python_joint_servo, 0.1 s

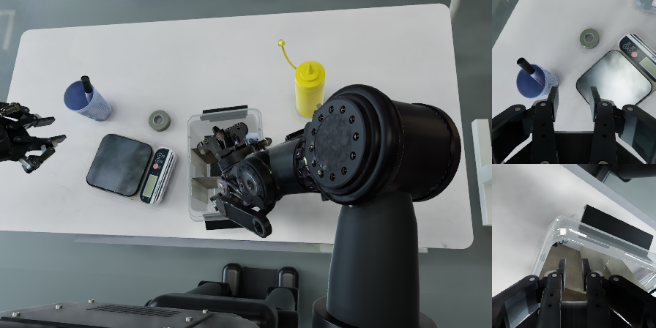R joints 102 -5 -40 96 -25 11 -23, 288 -63 123, 9 18 -98, -52 85 10, 23. L joints -103 72 38 -109 113 -23 -12, 375 310 237, 47 -22 -86, -78 -55 -29, 38. Camera 161 -193 851, 24 17 -95, 7 -98 -16
right.servo_j([1.773, -0.089, -0.699, 1.674, -0.440, 0.185, -0.402])
right.gripper.move(0.023)
left.servo_j([-1.795, 1.263, 0.662, -1.896, 1.973, -0.395, -0.204])
left.gripper.move(0.038)

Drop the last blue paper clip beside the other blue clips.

right.servo_j([1.847, -0.153, -0.690, 1.758, -0.433, 0.183, -0.412])
right.gripper.move(0.024)
left.gripper.move(0.039)
